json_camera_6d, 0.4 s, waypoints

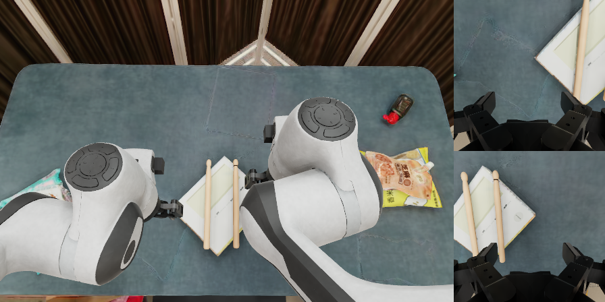R 109 84 674, -4 38 92, 100 2 3, 85. L -166 142 683, 0 38 93, 100 1 0, 85. Camera 858, 1 -37 -93
{"right": {"position": [0.109, 0.084, 0.674], "rotation": [0.008, -0.924, 0.381, 0.999, 0.020, 0.030], "gripper": 0.085}, "left": {"position": [-0.166, 0.142, 0.683], "rotation": [0.007, -0.926, 0.378, 1.000, 0.008, 0.001], "gripper": 0.085}}

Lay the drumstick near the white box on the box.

{"right": {"position": [0.116, 0.082, 0.676], "rotation": [0.006, -0.927, 0.374, 1.000, 0.009, 0.006], "gripper": 0.085}, "left": {"position": [-0.166, 0.142, 0.683], "rotation": [0.007, -0.926, 0.377, 1.000, 0.008, 0.001], "gripper": 0.085}}
